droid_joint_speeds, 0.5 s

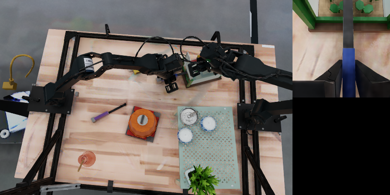R joints -24 77 58 -37 22 28, 198 -176 194, 55 32 -77, -51 86 0, 17. L joints 17 134 101 -25 -1 -2, 169 -79 29, 17 -47 -87, -94 -35 1, 13. Camera -200 25 1005, 25 2 -97, 9 -100 1

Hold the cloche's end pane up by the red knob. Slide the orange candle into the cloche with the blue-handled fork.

[0.00, 0.00, 0.00, 0.00, 0.00, 0.00, 0.93, -0.01, -0.14, -0.19, 0.04, -0.02, -0.01, 1.00]
